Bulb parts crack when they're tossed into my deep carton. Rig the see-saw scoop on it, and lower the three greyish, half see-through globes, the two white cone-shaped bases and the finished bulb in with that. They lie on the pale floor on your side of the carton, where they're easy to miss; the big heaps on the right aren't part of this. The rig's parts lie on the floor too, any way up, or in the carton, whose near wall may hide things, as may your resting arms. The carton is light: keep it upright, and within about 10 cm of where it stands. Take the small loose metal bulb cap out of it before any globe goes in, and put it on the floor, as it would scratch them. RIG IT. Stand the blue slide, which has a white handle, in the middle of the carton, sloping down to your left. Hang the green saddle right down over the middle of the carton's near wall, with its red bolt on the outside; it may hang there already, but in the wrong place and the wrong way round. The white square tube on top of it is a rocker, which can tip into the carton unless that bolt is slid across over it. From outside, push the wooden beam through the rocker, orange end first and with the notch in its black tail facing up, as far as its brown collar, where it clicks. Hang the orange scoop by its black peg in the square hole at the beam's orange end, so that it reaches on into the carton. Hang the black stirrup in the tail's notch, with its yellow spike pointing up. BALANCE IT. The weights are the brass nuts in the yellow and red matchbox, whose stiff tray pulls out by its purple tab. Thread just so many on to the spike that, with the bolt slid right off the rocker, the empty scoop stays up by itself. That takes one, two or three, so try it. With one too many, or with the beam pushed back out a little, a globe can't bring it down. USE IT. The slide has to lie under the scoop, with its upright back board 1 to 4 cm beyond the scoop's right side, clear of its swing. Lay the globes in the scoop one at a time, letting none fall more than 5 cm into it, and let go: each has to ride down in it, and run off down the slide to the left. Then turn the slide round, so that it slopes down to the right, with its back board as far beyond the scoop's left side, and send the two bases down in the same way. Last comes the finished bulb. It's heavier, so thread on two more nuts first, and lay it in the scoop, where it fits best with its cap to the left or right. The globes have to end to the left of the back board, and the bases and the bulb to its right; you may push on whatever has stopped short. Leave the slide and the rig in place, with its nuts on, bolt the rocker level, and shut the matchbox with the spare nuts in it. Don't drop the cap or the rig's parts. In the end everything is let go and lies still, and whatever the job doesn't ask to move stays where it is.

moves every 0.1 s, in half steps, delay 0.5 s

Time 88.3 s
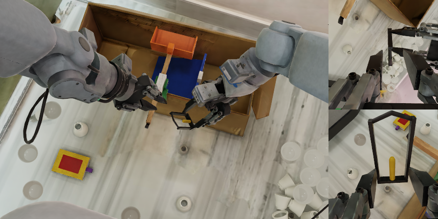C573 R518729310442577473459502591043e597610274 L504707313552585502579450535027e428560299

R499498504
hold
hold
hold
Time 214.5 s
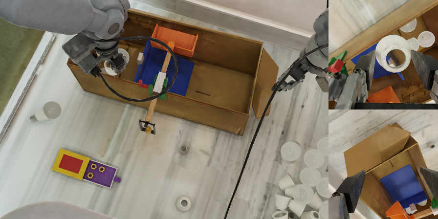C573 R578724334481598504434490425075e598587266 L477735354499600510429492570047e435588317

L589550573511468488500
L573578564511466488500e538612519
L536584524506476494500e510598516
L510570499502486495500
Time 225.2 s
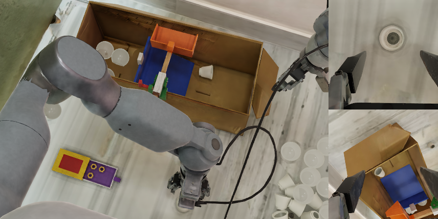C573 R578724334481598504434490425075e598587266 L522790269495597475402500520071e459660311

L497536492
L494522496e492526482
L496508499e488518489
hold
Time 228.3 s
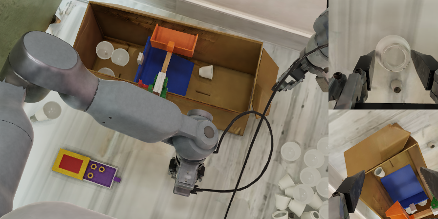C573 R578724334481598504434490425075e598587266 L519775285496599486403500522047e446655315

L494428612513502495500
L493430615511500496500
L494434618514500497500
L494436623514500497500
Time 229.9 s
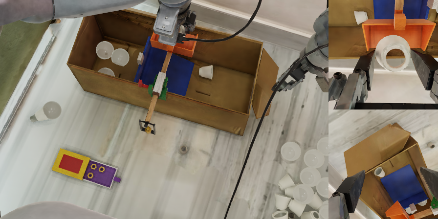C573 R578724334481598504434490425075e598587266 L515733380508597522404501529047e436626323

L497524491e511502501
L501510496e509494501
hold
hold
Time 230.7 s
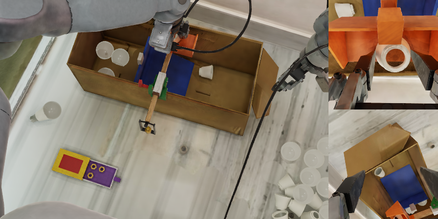C573 R578724334481598504434490425075e598587266 L513752382508597525404500529047e441632322

L497476492500500500514
L495452487
L496442489
L500446487e484456503
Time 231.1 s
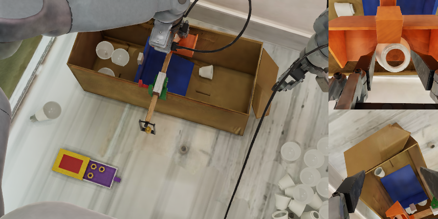C573 R578724334481598504434490425075e598587266 L513752382508597525404500529050e440632322

L501470491e494470502
L498490501
L496502499
L496502499
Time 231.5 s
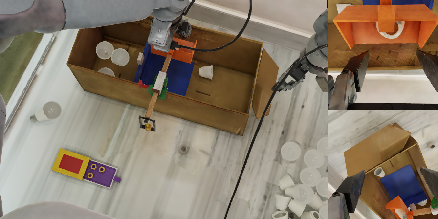C573 R578724334481598504434490425075e598587266 L512745380507597525404500529063e438628323

L496502499
L497502499
hold
hold
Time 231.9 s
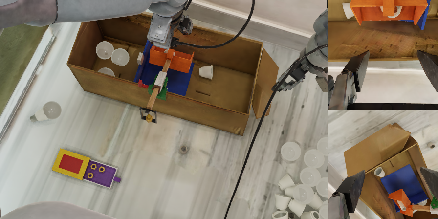C573 R578724334481598504434490425075e598587266 L512741379508596525404500529063e437624323

hold
hold
hold
hold
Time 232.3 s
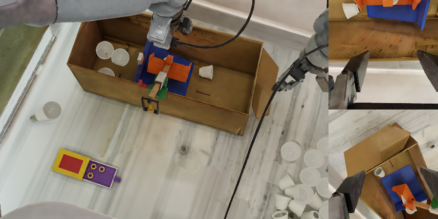C573 R578724334481598504434490425075e598587266 L512741379508596525404500529063e436624323

hold
hold
hold
hold
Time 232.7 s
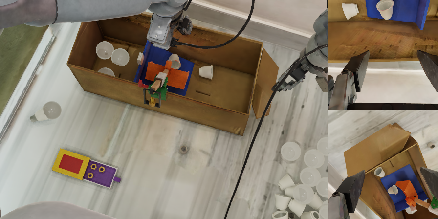C573 R578724334481598504434490425075e598587266 L512741379508597525404500529063e436624323

hold
hold
hold
hold
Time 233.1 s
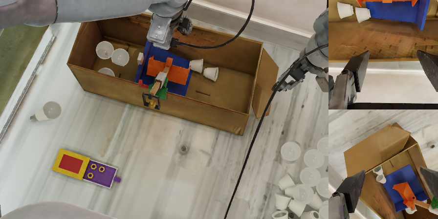C573 R578724334481598504434490425075e598587266 L512741379508597525404500529063e436624323

hold
hold
hold
hold
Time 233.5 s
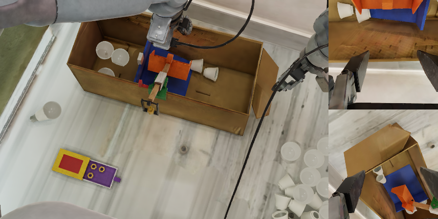C573 R578724334481598504434490425075e598587266 L512741379508597525404500529063e436624323

hold
hold
hold
hold
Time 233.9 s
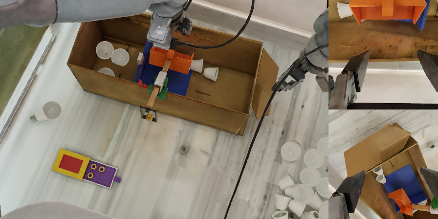C573 R578724334481598504434490425075e598587266 L512741379508597525404500529063e436624323

hold
hold
hold
hold
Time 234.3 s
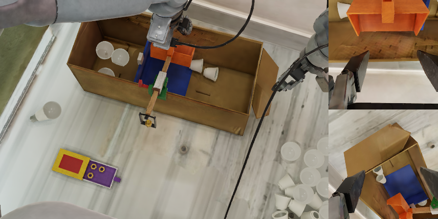C573 R578724334481598504434490425075e598587266 L512741379508597525404500529063e436624323

hold
hold
hold
hold
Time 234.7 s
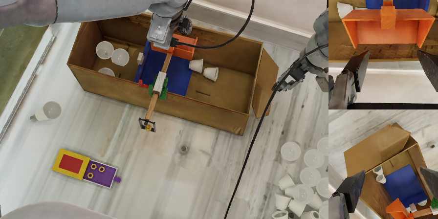C573 R578724334481598504434490425075e598587266 L512741379508597525404500529063e436624323

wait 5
L504486492504494501462
L507472483511488501462
L513442453522478501473
L513422428530466502491
L507428392530472502500
L496440377527480505500
L472470370520492508500
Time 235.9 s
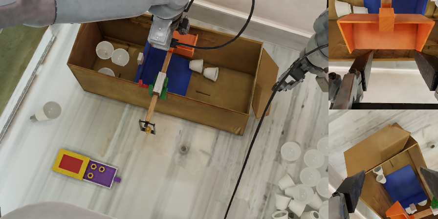C573 R578724334481598504434490425075e598587266 L512739378505595529403498524035e436622323

L463490373516502509500e528460501
L444518380508514510500e519462500
L439530390502526512500
L427550398496536512500
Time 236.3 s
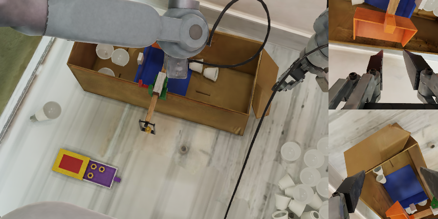C573 R578724334481598504434490425075e598587266 L509725361492586550400492497027e435617323

L426560403491542510500
L420572409488548508500
L419578414486554509500
L416584421482554510500
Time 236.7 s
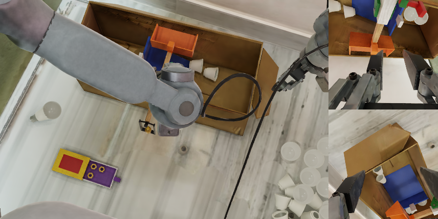C573 R578724334481598504434490425075e598587266 L500726338491581558401486504027e437613323

L419582431484554510500
L421580443486554507500
L424582446486556507500e470504493
L424584458487554505500e482514496
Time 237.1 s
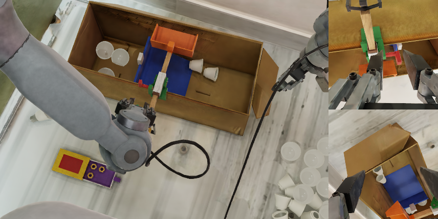C573 R578724334481598504434490425075e598587266 L487739321508584553410483539027e430613322

L424588458487554505500
L426594462491556503500
L430598463490556501500
L436608467491554499500
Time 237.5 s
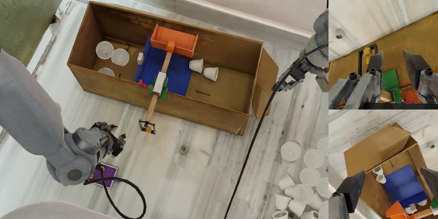C573 R578724334481598504434490425075e598587266 L474756307525590537435487575027e424614321

L444612473492554496500e495588491
L462604481497544497500e487586486
L479590495501532497500
L502560499501520497500
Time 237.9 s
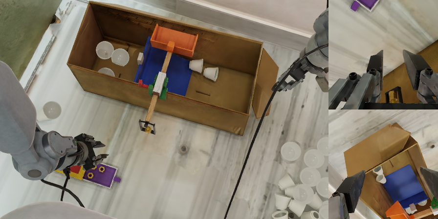C573 R578724334481598504434490425075e598587266 L462774297536592515471496596027e424622321

L505538502501512497500e492532490
L505516502499506498500e483514493
L499506504
L504502505
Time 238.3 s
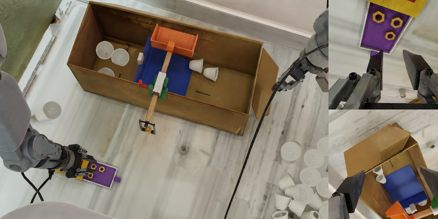C573 R578724334481598504434490425075e598587266 L455794291542591499503500600027e424636319

L501502504
hold
hold
hold
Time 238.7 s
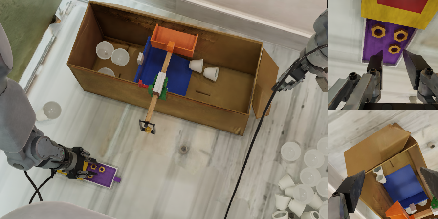C573 R578724334481598504434490425075e598587266 L455798291543590497508500600027e424642318

L508514499
L516530499
L513522500
L504508501
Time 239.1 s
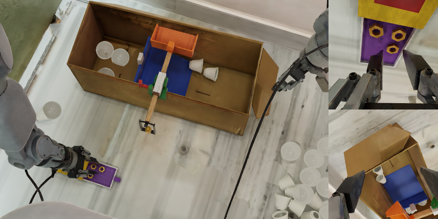C573 R578724334481598504434490425075e598587266 L455798292543590497508500600027e424643318

hold
hold
L499500503500500500480
L499500503500500500480
L499500498500500500487
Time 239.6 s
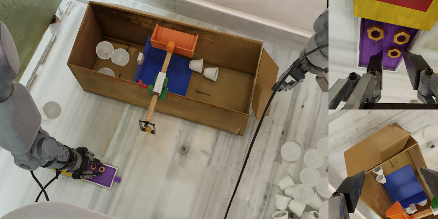C573 R578724334481598504434490425075e598587266 L457802291543590497508500600026e425645317

L499500498500500500489
L499500498500500500489
L499500498500500500489
hold
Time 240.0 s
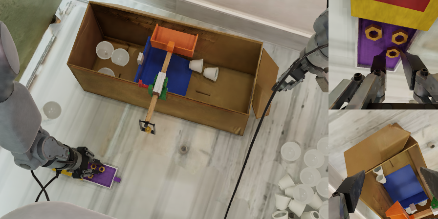C573 R578724334481598504434490425075e598587266 L457802292543590497508500600018e425645317

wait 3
L502476499
L506454498
L526432514507476508490
L543422526512452515490
L570416518512446511490
L577420522516446509490
L583422520516446505490
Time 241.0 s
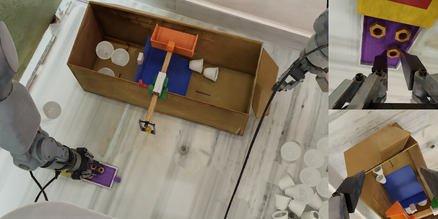C573 R578724334481598504434490425075e598587266 L457798291542591497508500600018e425642318

L589424518516448499490
L584430511514446491490
L580434504512446485490
L569438497508446480490
